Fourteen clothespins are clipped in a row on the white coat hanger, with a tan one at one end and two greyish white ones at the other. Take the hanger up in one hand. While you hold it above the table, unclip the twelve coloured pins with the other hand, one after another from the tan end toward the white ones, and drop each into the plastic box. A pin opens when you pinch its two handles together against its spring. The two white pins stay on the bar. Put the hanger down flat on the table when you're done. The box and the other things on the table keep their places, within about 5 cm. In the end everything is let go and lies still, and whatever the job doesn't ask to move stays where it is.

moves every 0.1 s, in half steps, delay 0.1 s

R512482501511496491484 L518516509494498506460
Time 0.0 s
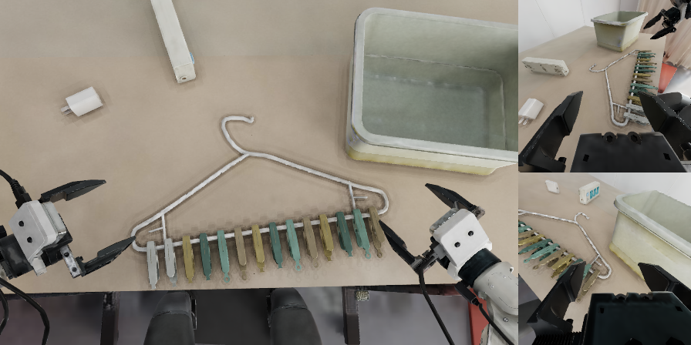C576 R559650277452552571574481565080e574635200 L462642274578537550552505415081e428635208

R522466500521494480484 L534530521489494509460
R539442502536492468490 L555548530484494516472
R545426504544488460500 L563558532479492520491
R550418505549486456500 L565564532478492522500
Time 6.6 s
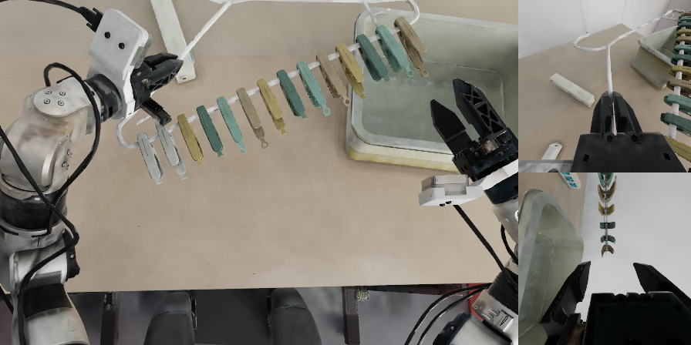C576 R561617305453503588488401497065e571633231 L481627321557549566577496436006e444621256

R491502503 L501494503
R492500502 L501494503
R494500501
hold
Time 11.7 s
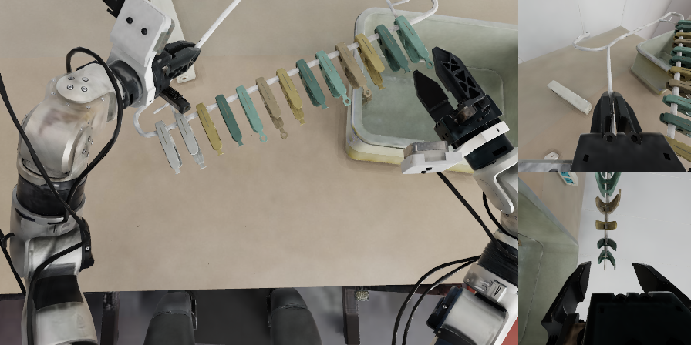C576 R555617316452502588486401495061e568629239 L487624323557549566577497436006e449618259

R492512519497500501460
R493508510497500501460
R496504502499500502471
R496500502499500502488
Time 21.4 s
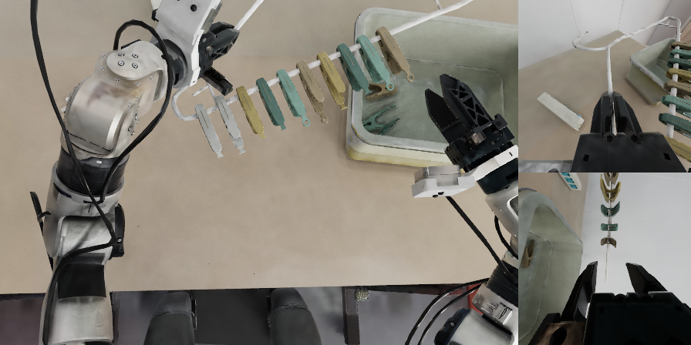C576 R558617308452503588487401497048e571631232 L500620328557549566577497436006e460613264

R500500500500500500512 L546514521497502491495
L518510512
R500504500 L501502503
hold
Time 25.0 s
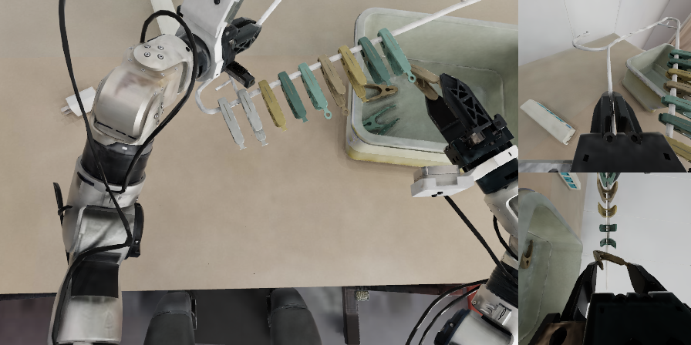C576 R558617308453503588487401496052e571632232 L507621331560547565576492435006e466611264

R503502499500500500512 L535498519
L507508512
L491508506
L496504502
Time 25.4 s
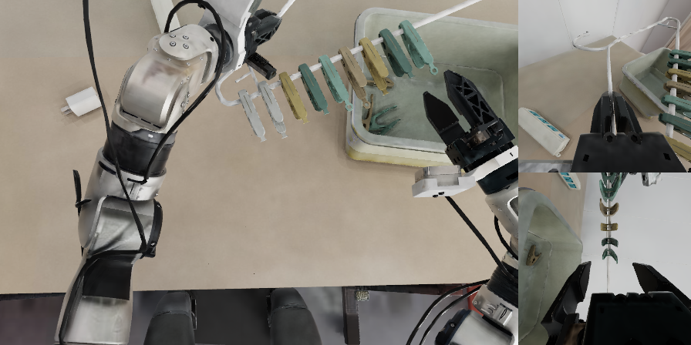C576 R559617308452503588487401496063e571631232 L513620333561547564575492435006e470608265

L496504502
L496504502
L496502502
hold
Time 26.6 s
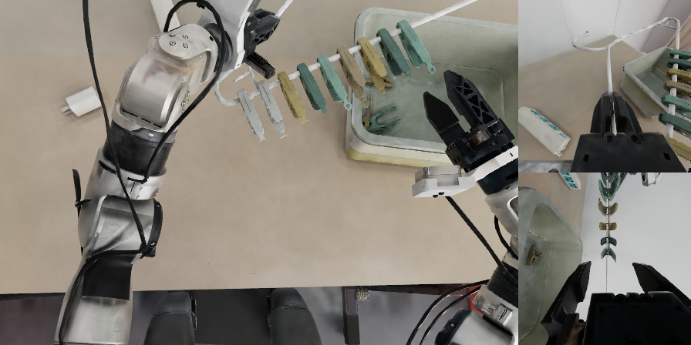C576 R559617308453503588487401496063e571631233 L512621333560547565576492435006e470608265

R477506545
R473508554
R476508547496500499485
R481510535497500498485
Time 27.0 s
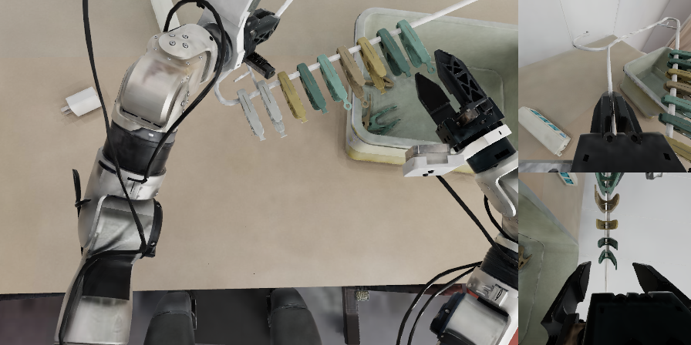C576 R556616315453502588487401495061e569629237 L512621333560547565576492435006e470608265

R488508518498500499460
R491504511500498500460
R492500504500498500471
R491498503500498500488
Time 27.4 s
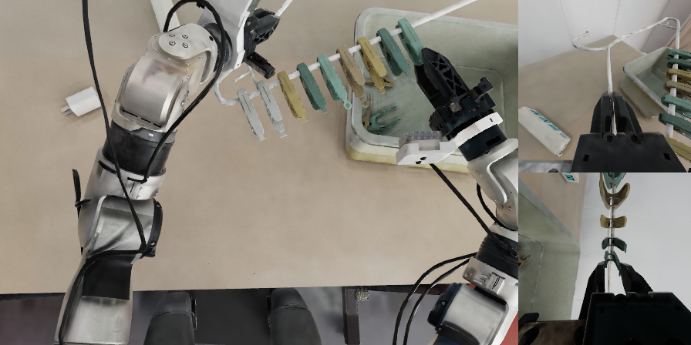C576 R555618318454504588487401497018e568628240 L512621333560547565576492435006e470608265

R492496502500498500494
R490496501
R492496502
R494496501
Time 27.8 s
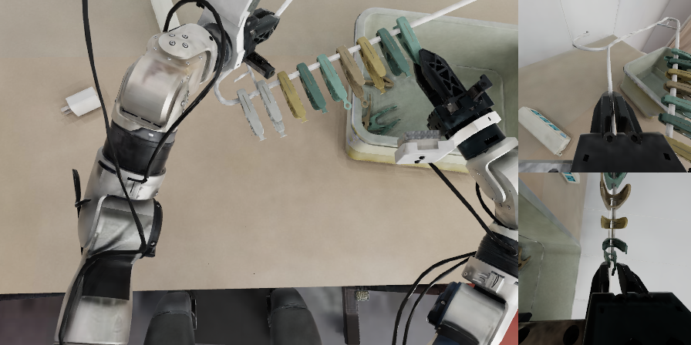C576 R555618318453504588486401497013e568628240 L512621333560547565576493435006e470608265

R505498482500498500504
R517498461
R525494442
R529486435
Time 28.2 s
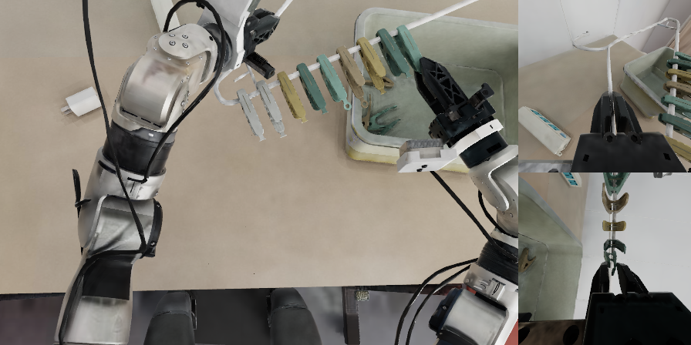C576 R556619315452505588486401499013e569629237 L512621333560547565576492435006e470608265

R517482456504500501532
R510484478504500501532
R503492495504500501520
R507500497
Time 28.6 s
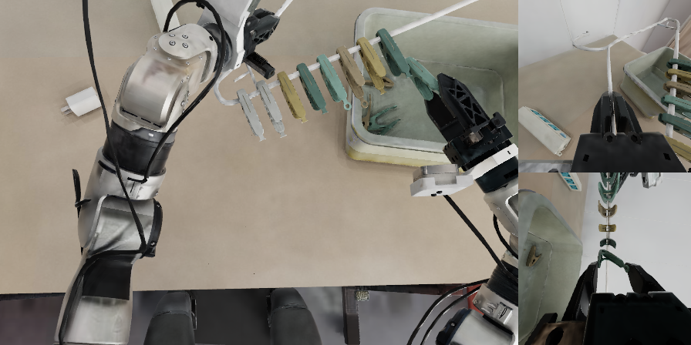C576 R558617308452504588487401497042e571631232 L512621333560547565576492435006e470608265

R507502497
R508504498
R506504499
R482510488498502499521
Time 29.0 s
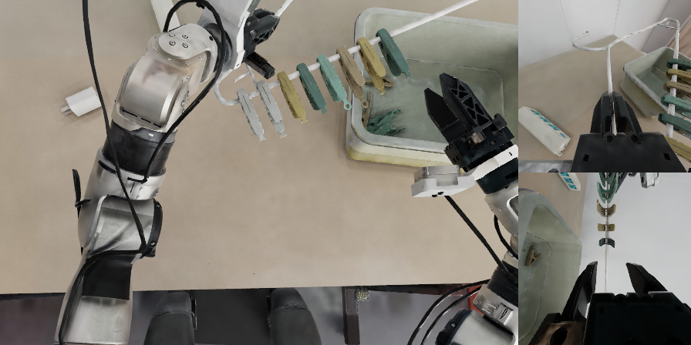C576 R558617308452503588487401496044e571632232 L512621333560547565576492435006e470608265

R456514475500502500521
R458504479502500501512
R478488490
R497490498
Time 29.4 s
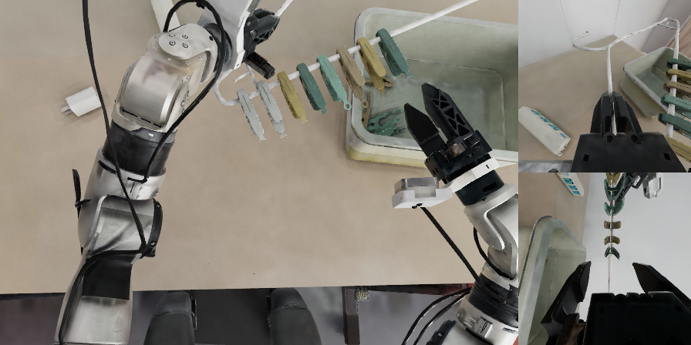C576 R553619305453504588487401497064e569637228 L512621333560547565576492435006e470608265

R498494499
R498496499
hold
hold
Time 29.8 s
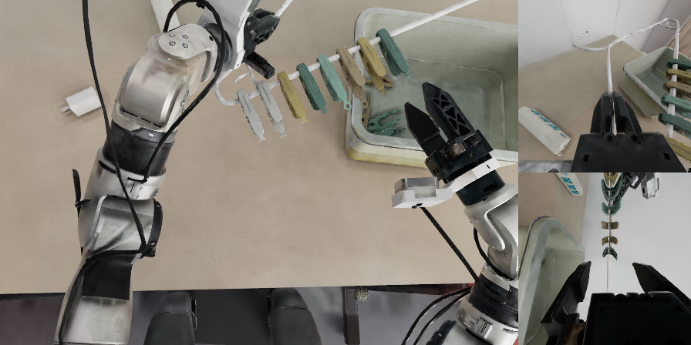C576 R553619305453503588487401497064e569637228 L512621333560547565576492435006e470608265

hold
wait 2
R492502512
R485502526
R478506543
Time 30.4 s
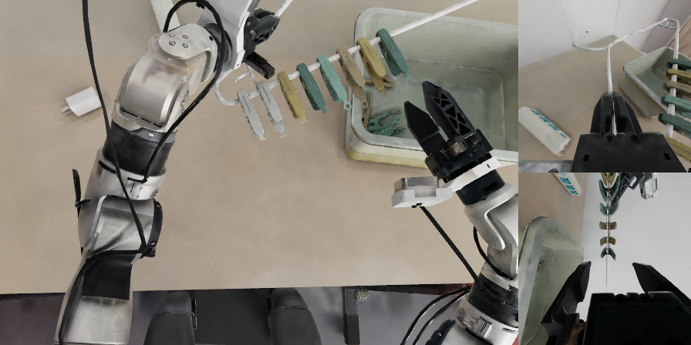C576 R552618306452502588487401496064e569636229 L512621333560547565576492435006e470608265

R476510554
R479512546497500498485
R483514537496500499485
R489512519497500498460
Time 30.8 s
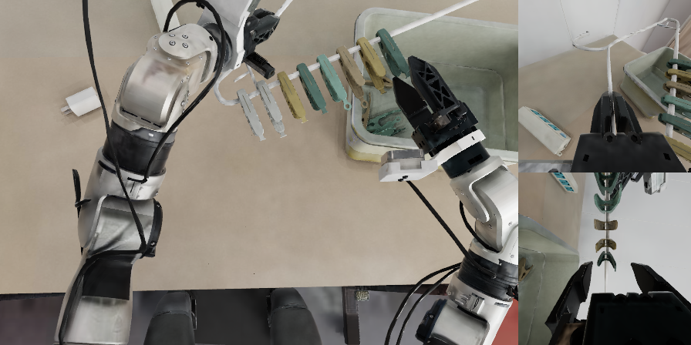C576 R549618313452502588487401495054e567634235 L512621333560547565576492435006e470608265

R493508510498500499460
R495504504498500499471
R496502502500500500488
R496502502500500500493
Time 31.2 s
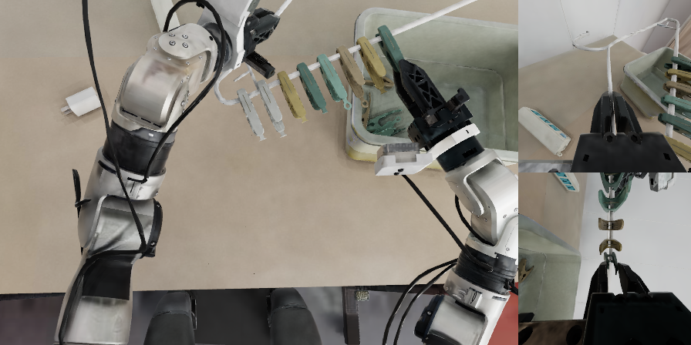C576 R548619315453503588487401497013e566634237 L512621333560547565576493435006e470608265

R494502501
R496502502
R497500501
R507500483500500500505
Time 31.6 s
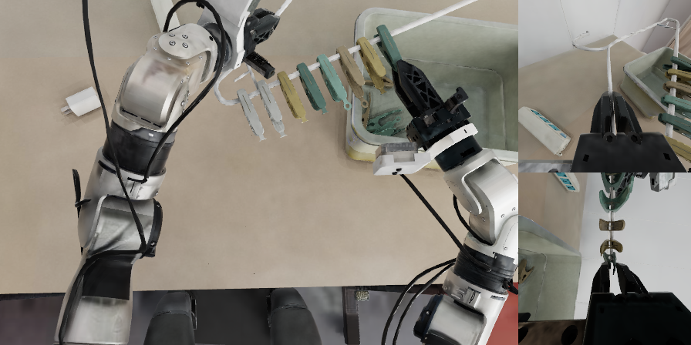C576 R548619315453503588487401497012e566634236 L512621333560547565576493435006e470608265

R513500466
R531494446
R545488441
R552478470
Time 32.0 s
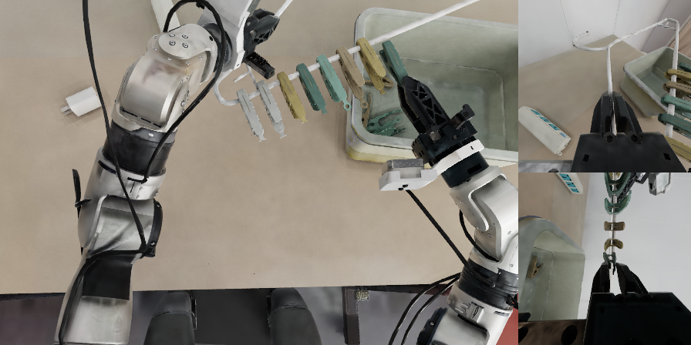C576 R551620309453504588487401498012e568635232 L512621333560548565576492435006e470608265

R550474500
R538486511501500503533
R518502505497500501533
R506508499497500501520
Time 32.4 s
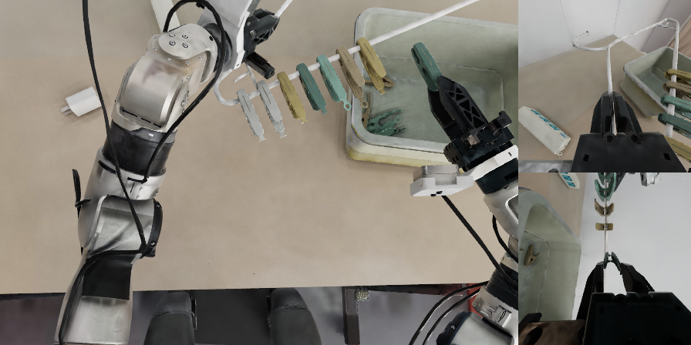C576 R558617308453503588487401496032e572632231 L512621333560547565576492435006e470608265

R506502499
R506500499
R506500499
hold
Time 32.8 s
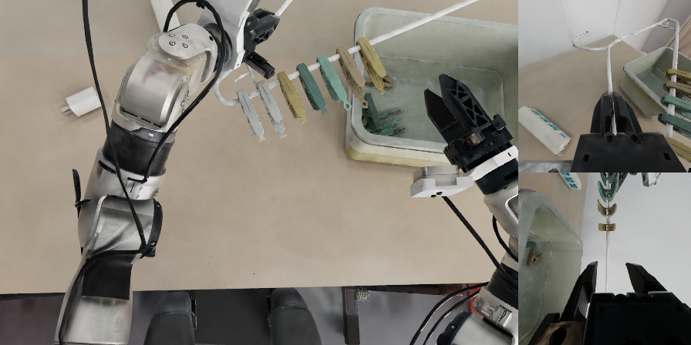C576 R558617308453503588487401497043e571632231 L512621333560547565576493435006e470608265

R474506485500500500521
R445512468500500500521
R430508460503500499512
R435498464
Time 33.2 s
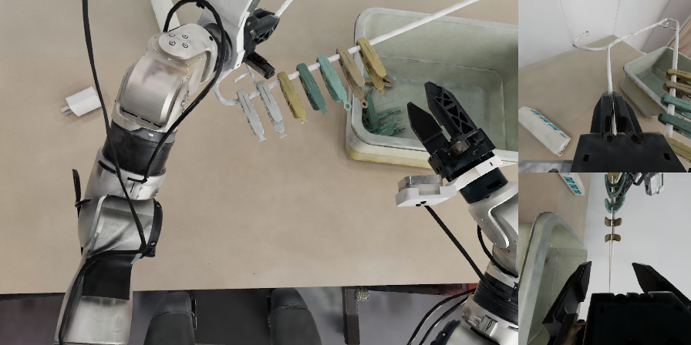C576 R551620304452505588487401498063e570637228 L512621333560547565576492435006e470608265

R463494480
R485498490
hold
R503504499
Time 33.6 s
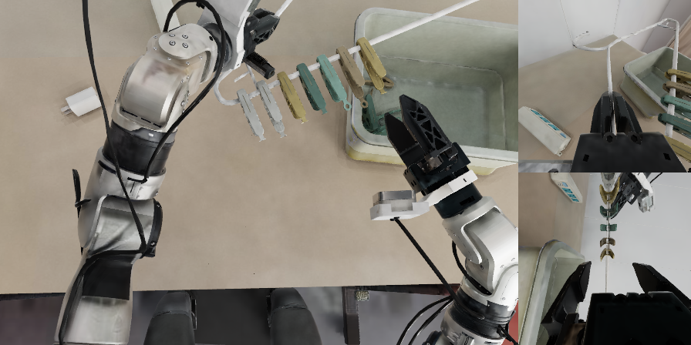C576 R546619301452503588487401496063e567641225 L512621333560547565576492435006e470608265

R502504501
R502504501
R502504501
hold
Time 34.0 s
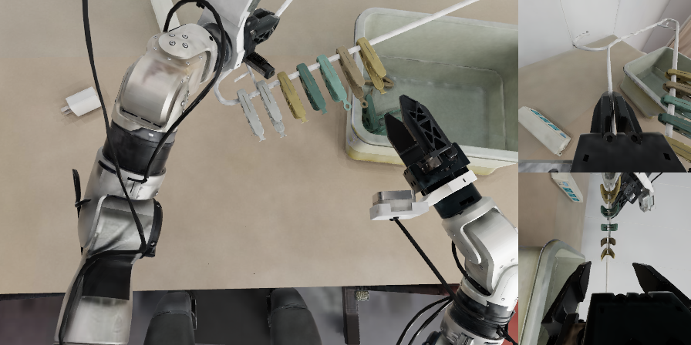C576 R546619301453503588486401496063e567641225 L512621333560547565576492435006e470608265

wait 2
R494502513
R488504528
R478504548
R474504557
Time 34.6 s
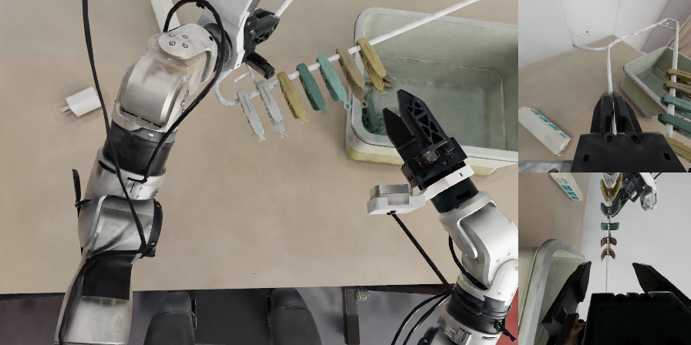C576 R545619305453503588486401496063e566640228 L512621333560547565576492435006e470608265

R477504549497498501485
R484506538497498501485
R489506519499498502460
R492502509500500500460
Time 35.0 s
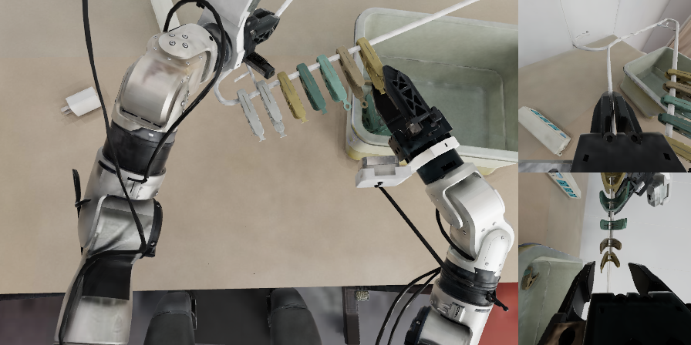C576 R543620312453503588487401497044e564639233 L512621333560547565576492435006e470608265

R493498503501498498472
R494496501501498498488
R494496501501498498494
R494496501
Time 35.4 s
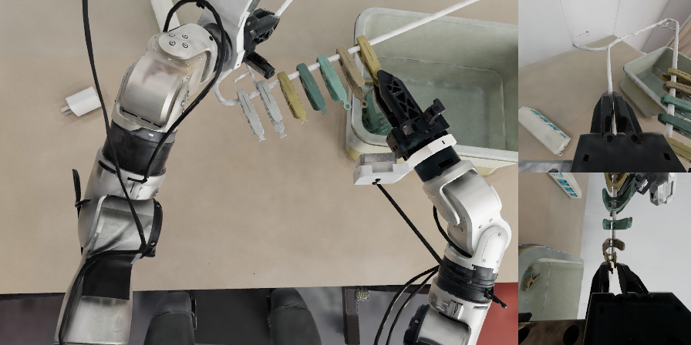C576 R542621312453504588487401497013e564638234 L512621333560547565576493435006e470608265

R494496501
R497496501
R505498482500500500504
R514498464
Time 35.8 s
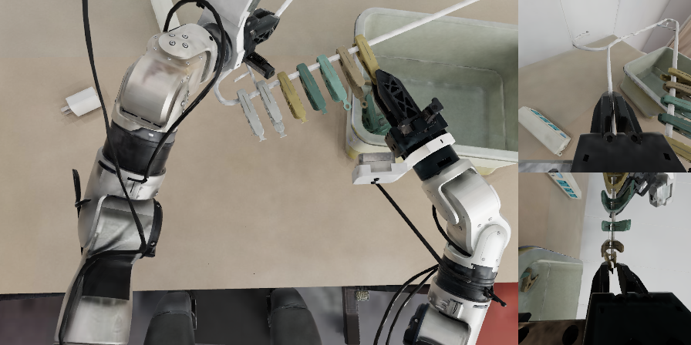C576 R542620312453504588486401497012e565638233 L512621333560547565576492435006e470608265

R544492452
R571482451
R583476484
R588474516
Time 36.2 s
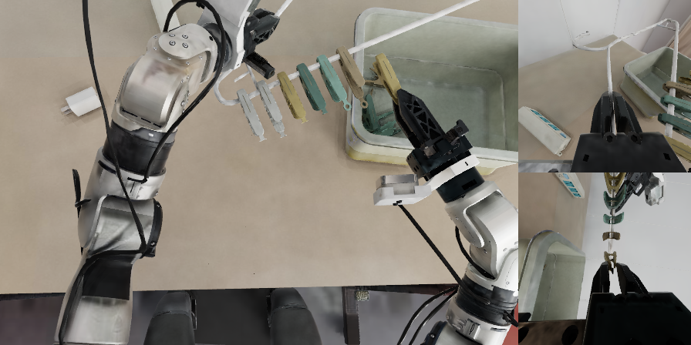C576 R550619305453505588484401497012e569637229 L512621333560547565576492435006e470608265

R559486523501500506533
R529504507497500505533
R506514499496498502521
R501506498
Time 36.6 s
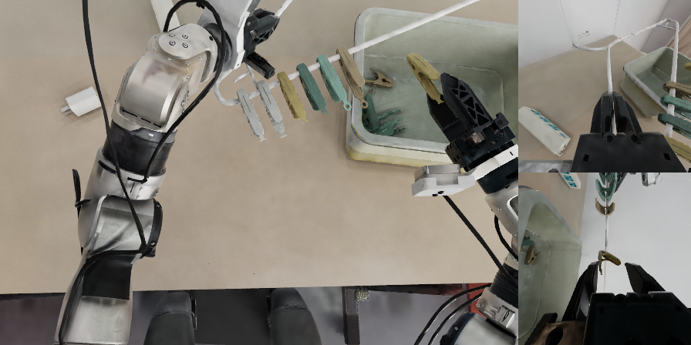C576 R558617308453503588486401496043e572631231 L512621333560547565576492435006e470608265

R503504499
hold
hold
R458508477502500501520
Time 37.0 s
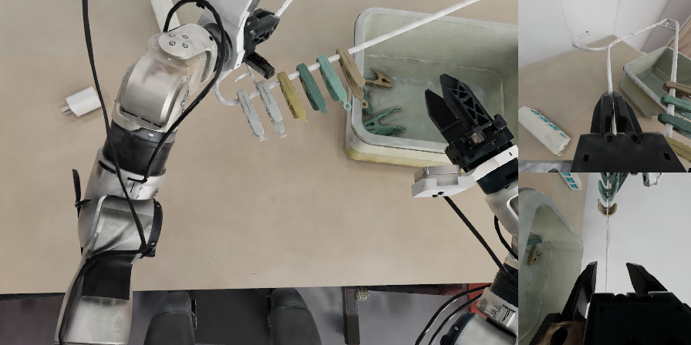C576 R559617308452504588487401497044e571633230 L512621333560547565576492435006e470608265

R414518457502500501520
R394512446503500499512
R405496451506502499500
R445498470
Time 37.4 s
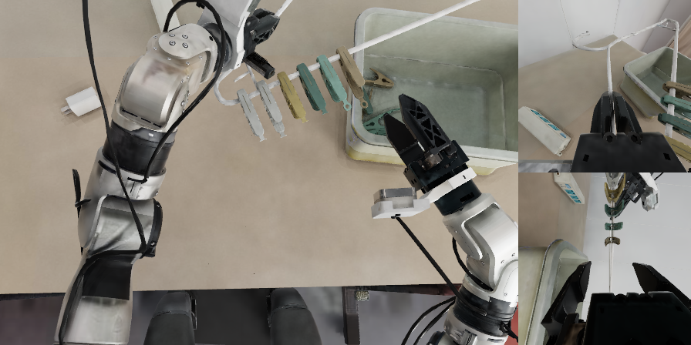C576 R543620300452503587488401497063e567641225 L512621333560547565576492435006e470608265

R475504488
R496504499
R499508502
R500508500
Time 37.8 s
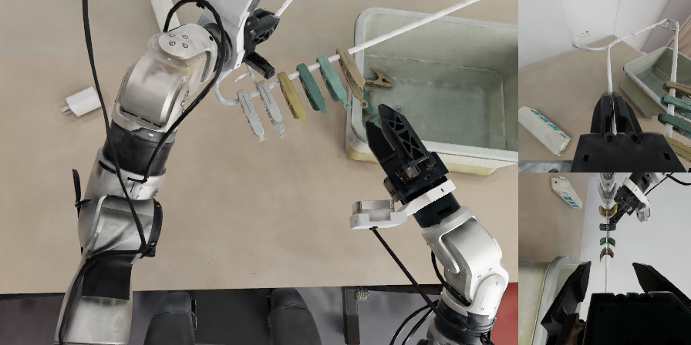C576 R540620299452502588487401495064e565643223 L512621333560547565576492435006e470608265

R500508500
R500506500
R500504500
hold
